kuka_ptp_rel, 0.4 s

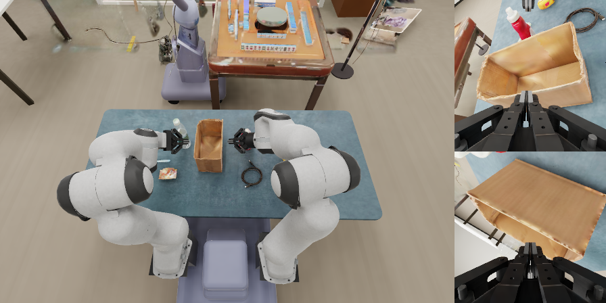R joints 45 -2 -32 -147 94 135 -39, 462 -19 202, 27 80 -54, -87 -4 -50, 1. L joints -7 -10 19 -153 -74 133 126, 451 213 206, 39 -68 -62, -86 -3 -50, 1. Camera -185 -37 1224, 50 3 -87, 4 -100 -1

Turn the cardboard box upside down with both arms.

R: PTP_REL {A1 -0.11, A2 8.66, A3 0.14, A4 1.15, A5 7.64, A6 -4.76, A7 -7.49}
R: GRIP(0.0)
L: PTP_REL {A1 -0.80, A2 8.29, A3 0.19, A4 1.14, A5 -8.13, A6 -0.67, A7 9.48}
L: GRIP(0.0)
